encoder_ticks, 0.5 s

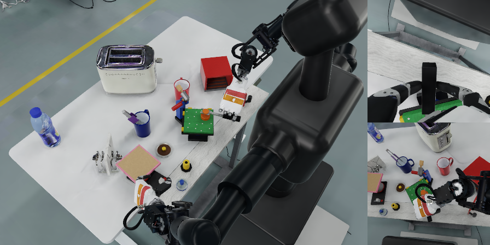R joints 85 -36 -20 102 -123 -11 29, 235 -70 139, -9 1 -100, -37 93 5, 17, tips -16 114 202, -18 154 208, -23 117 143, -43 121 142, -62 127 142. L joints -21 87 -9 -108 32 15 -22, 285 331 160, 12 -87 -49, 93 27 -25, 65, tips 0 104 184, 6 193 188, 14 135 130, 34 139 128, 53 146 128. Camera -84 644 1135, 37 -46 -81, -78 -63 0
3011,1638,1821,3207,651,1919,2383,17,-16,114,202,-18,154,208,-23,117,143,-43,121,142,-62,127,142,1807,3037,1943,815,2414,2222,1795,65,0,104,184,6,193,188,14,135,130,34,139,128,53,146,128

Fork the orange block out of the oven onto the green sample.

3005,1589,1762,3315,595,1911,2294,0,-16,114,202,-18,153,207,-23,117,143,-43,121,142,-62,127,142,1807,3037,1943,815,2414,2222,1795,70,0,104,184,6,193,188,14,135,130,34,139,128,53,146,127
